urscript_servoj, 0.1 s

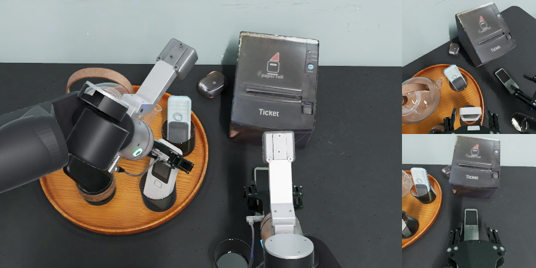R joints 10 13 -34 -106 47 46 -55, 490 -89 78, 75 -2 -66, 1 -100 5, 54. L joints -86 38 102 -91 -112 44 29, 525 93 121, 37 -24 -90, -53 -85 0, 70. Camera 96 16 848, 54 2 -84, 4 -100 0
servoj([0.1660, 0.2291, -0.6018, -1.8466, 0.8201, 0.8046, -0.9630]) # right
rq_move(58) # right
servoj([-1.5044, 0.6681, 1.7716, -1.5840, -1.9633, 0.7655, 0.4999]) # left
rq_move(2) # left

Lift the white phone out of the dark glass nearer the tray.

servoj([0.1337, 0.2581, -0.6845, -1.8810, 0.7160, 0.7174, -0.9776]) # right
rq_move(0) # right
servoj([-1.5001, 0.6675, 1.7745, -1.5807, -1.9560, 0.7620, 0.4950]) # left
rq_move(151) # left
